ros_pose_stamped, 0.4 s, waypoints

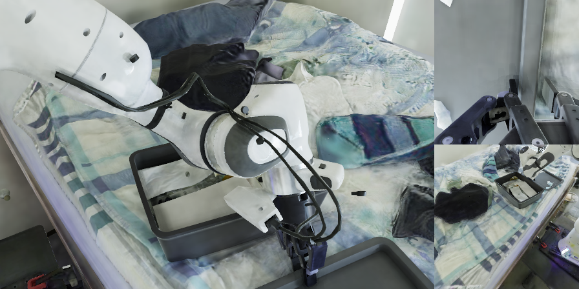R 557 -291 60, -8 -46 -88, 15 87 -47, 34. Camera 216 -528 672, 42 65 -63, 84 -55 0
pose: {position: {x: 0.5572, y: -0.2908, z: 0.0603}, orientation: {x: -0.084, y: -0.967, z: 0.241, w: 0.020}}
gripper: {position: 0.0340}

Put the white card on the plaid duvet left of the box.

pose: {position: {x: 0.5514, y: -0.2793, z: 0.1611}, orientation: {x: -0.092, y: -0.988, z: 0.120, w: -0.020}}
gripper: {position: 0.0338}
